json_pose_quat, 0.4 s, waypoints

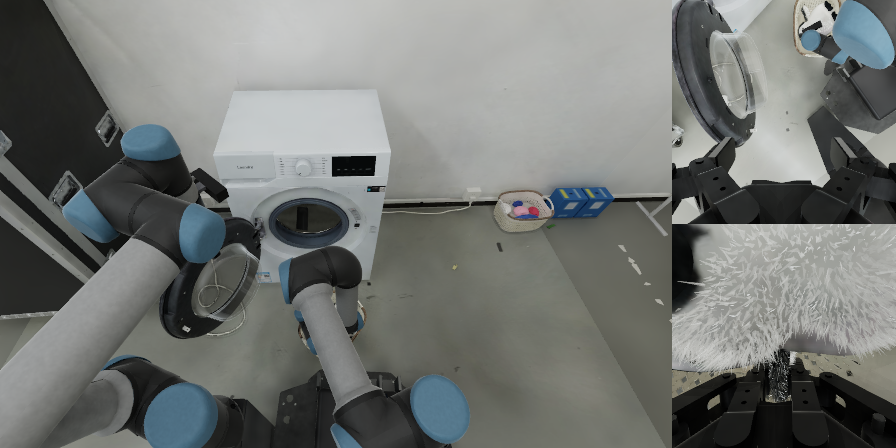R 364 -31 96, -16 -32 -94, -31 -88 35, 13. L 333 249 927, 2 2 -100, -68 -73 -2, 85. Camera -108 -36 1530, 63 -3 -78, -4 -100 1
{"right": {"position": [0.364, -0.031, 0.096], "rotation": [0.172, 0.969, -0.169, -0.050], "gripper": 0.013}, "left": {"position": [0.333, 0.249, 0.927], "rotation": [0.011, -0.931, 0.365, -0.006], "gripper": 0.085}}

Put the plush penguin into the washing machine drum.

{"right": {"position": [0.372, -0.028, 0.227], "rotation": [0.165, 0.971, -0.167, -0.040], "gripper": 0.001}, "left": {"position": [0.333, 0.250, 0.927]}}
